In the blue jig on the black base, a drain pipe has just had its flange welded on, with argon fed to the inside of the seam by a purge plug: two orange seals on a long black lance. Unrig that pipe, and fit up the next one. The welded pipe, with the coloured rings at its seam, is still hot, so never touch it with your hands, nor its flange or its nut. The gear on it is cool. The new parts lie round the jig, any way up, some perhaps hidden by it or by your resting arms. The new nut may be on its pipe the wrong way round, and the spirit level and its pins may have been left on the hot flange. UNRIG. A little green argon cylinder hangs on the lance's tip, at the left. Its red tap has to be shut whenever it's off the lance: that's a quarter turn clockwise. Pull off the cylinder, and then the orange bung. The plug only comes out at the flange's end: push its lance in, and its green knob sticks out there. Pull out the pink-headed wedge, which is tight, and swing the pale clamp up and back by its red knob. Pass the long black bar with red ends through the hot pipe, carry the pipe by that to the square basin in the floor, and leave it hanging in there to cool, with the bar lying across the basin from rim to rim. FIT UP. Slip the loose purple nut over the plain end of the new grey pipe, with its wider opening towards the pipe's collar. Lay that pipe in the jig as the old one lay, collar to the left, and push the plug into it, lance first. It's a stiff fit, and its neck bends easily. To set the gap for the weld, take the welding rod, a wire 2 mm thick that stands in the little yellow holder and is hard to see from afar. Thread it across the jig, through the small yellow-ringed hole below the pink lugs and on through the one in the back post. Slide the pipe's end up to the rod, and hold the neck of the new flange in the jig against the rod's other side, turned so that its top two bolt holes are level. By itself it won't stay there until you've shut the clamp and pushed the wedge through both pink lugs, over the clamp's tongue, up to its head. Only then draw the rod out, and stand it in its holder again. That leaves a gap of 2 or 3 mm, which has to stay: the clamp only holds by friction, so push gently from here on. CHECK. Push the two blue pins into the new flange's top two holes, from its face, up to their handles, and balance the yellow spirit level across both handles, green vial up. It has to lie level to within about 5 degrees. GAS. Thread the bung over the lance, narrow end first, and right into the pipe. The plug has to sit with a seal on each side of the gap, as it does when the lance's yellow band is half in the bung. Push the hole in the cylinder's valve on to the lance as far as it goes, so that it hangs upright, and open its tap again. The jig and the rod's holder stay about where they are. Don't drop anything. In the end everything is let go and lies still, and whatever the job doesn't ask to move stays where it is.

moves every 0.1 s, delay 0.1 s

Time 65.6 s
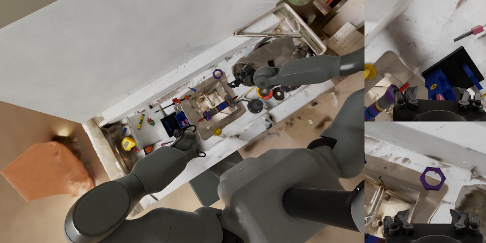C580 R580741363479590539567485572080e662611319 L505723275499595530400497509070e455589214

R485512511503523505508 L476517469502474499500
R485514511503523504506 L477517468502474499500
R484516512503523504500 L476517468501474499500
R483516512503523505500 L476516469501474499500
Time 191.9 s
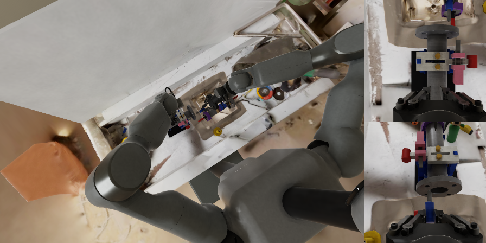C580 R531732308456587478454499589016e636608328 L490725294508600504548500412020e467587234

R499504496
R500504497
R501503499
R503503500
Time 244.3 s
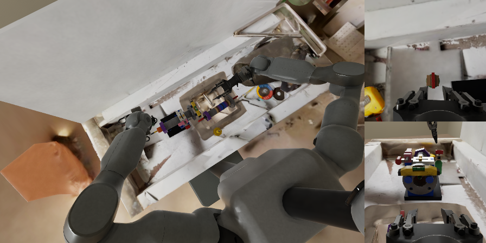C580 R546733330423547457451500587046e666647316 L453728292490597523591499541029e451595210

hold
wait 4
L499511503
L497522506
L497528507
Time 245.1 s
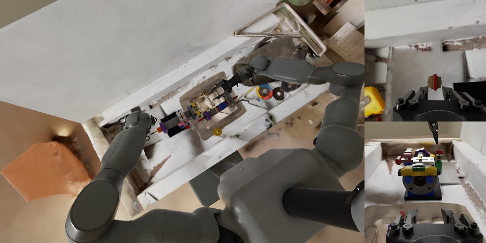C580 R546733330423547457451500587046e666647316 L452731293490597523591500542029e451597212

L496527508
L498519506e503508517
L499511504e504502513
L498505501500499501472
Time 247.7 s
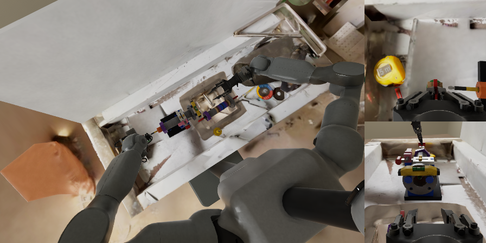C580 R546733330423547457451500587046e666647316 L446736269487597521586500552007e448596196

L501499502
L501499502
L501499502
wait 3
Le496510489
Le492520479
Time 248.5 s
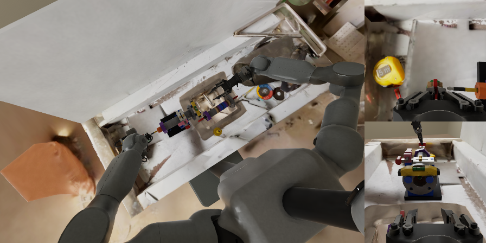C580 R546733330423547457451500587046e666647316 L446735269487597521586500552007e448597195

Le491526475
Le493527476
Le494527477
Le495528478
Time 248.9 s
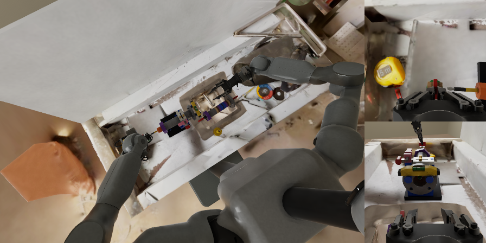C580 R546733330423547457451500587046e666647316 L446735269487597521586500552007e445607186

Le497530479
Le498531480
Le499531481
Le501532482
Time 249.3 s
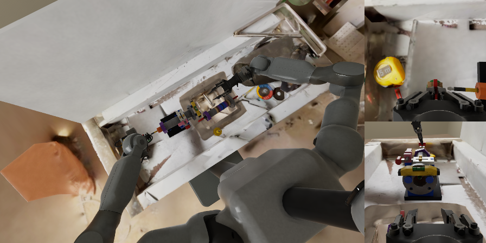C580 R546733330423547457451500587046e666647316 L446735269487597521586500552007e444619178

Le502526486
hold
hold
hold
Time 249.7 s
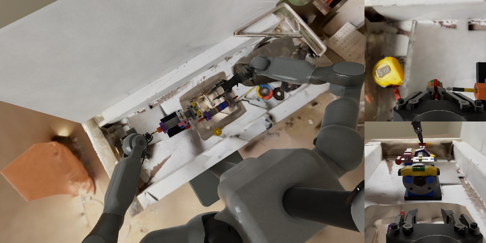C580 R546733330423547457451500587046e666647316 L447735270487597522586500552007e444627173

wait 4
L503501502
L506501504
L508501505
L507500504
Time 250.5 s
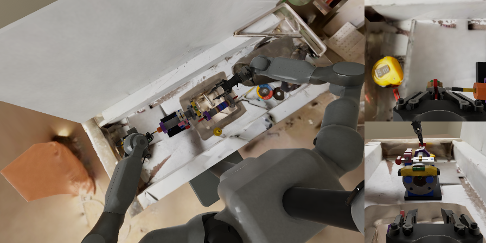C580 R546733330423547457451500587046e666647316 L447736270487597521586500552007e444627174

L506500504e499490508
L506500504e499488509
L507500503
L509500504
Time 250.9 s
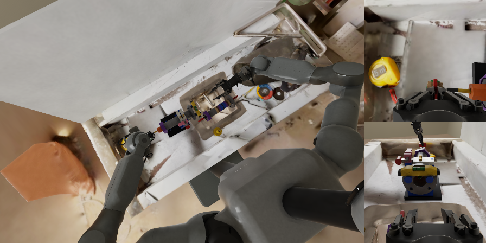C580 R546733330423547457451500587046e666647316 L449736271487597521585500552007e443625177

L510500504
L512501504
L508501502e499490509
L508501502e500488509
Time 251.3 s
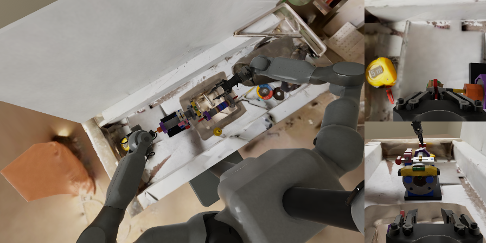C580 R546733330423547457451500587046e666647316 L451735273486597521585501552007e443624179

L509501503
L511501503
L513501504
L514501505
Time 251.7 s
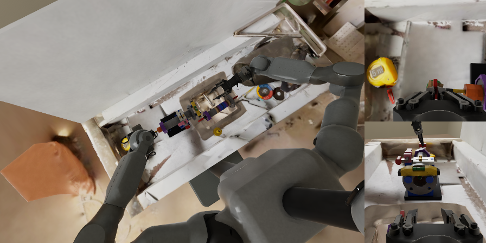C580 R546733330423547457451500587046e666647316 L451735273485597521585502553007e443621182

L516502506e500490511
L515501505501501498495e500490510
L515500504502502497495
L515500504502502496495
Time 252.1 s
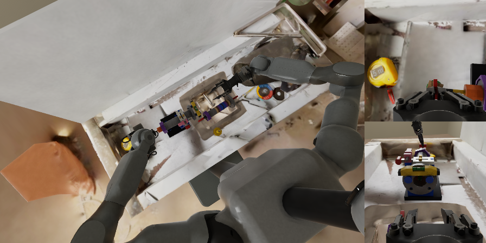C580 R546733330423547457451500587046e666647316 L452736273483596520585503553007e443619184

L512501503501501497495
L511501503
L510501503
L510501502
L510501502
L510501502
L510501502
L510501502
L510501502
L510501502
L510501502
L508501501501502498495
L506501500501502498495
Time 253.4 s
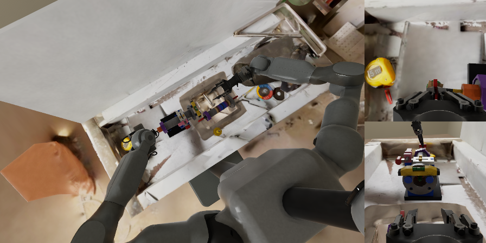C580 R546733330423547457451500587046e666647316 L453736274484596521585502553007e443619184

L505501499500502497495
L503501498
L500501498e501491502
L498501497e501489502
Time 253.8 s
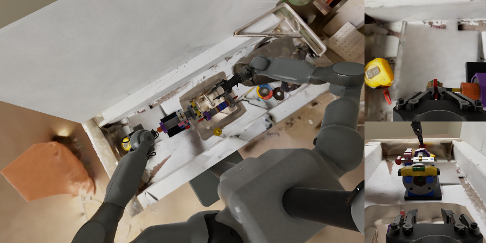C580 R546733330423547457451500587046e666647316 L453736274486597522586501551007e443619183

L498501497
L499501498
hold
hold
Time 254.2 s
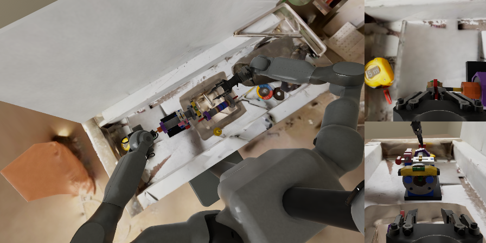C580 R546733330423547457451500587046e666647316 L453736273487597522586500550007e443617184

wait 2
L501501500
L503501500
L504501501
L506501501
L507501502e501490509
L508501502e501489511
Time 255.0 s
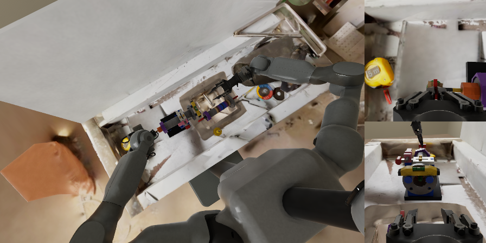C580 R546733330423547457451500587046e666647316 L453736274486597522586501551007e443616185

L507500502
L507500501
L508501501
L507501501
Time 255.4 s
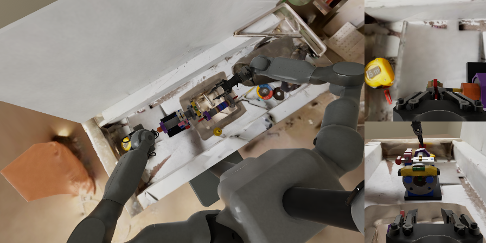C580 R546733330423547457451500587046e666647316 L453736274486597521586501551007e443614187

L507501501
L507501501
L507501501
L507501501
L507501501
L507501501
L507501501
L507501501
L507501501
L505500500
L503499499
L501499498
L499499497
L500499499e501491503
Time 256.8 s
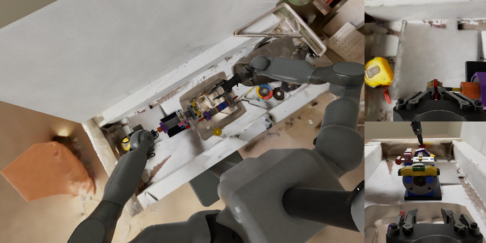C580 R546733330423547457451500587046e666647316 L453735273487597522586500551007e443613186

L503499501e502489508
L504499502
L505500502
L506500502
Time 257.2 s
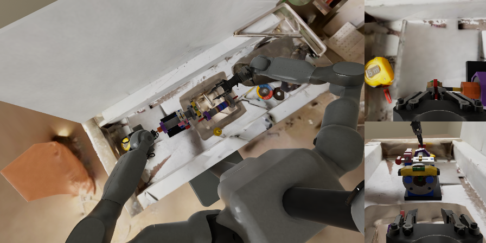C580 R546733330423547457451500587046e666647316 L453735273487597522586500551007e444611188

L506499503
L505499502e501493507
L504500501e501493505
L502500500
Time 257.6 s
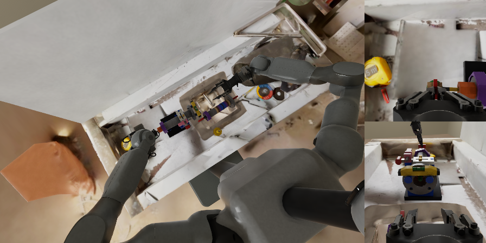C580 R546733330423547457451500587046e666647316 L455735274487597522586500551007e444610190

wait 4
L503499501
L504499501
L504499502
L505500502
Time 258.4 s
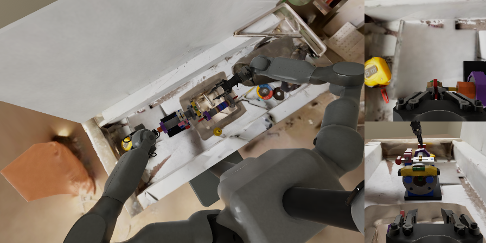C580 R546733330423547457451500587046e666647316 L455735274487597522586500551007e444609191

L506499503
L507499503e502493508
L507499503e502493507
L507499502
